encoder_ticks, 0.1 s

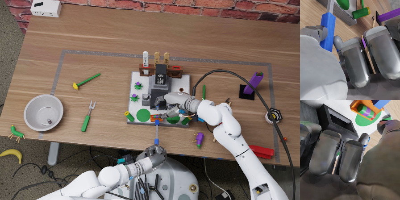R joints -42 -44 -30 -114 -16 -9 45, 454 -2 112, -33 55 -77, -94 -27 21, 22, tips -23 -148 238, -20 -175 237, -2 -142 143, 18 -144 136, 36 -150 126. L joints 76 53 36 -146 150 -29 -3, 311 -5 73, 89 -2 -45, 0 -100 5, 13, tips -41 152 228, -42 173 229, -14 143 136, 7 145 130, 26 152 122. Camera -9 -10 1352, 38 4 -92, 10 -100 0
1569,1552,1710,751,1866,1946,2560,22,-23,-148,238,-20,-175,237,-2,-142,143,18,-144,136,36,-150,126,2915,2655,2458,382,3756,1723,2009,13,-41,152,228,-42,173,229,-14,143,136,7,145,130,26,152,122

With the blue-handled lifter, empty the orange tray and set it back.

1587,1536,1740,735,1889,1935,2588,24,-23,-148,238,-20,-174,237,-2,-142,143,18,-144,136,36,-150,126,2915,2655,2458,382,3756,1723,2009,0,-42,152,228,-42,173,229,-14,143,136,7,145,130,26,152,122
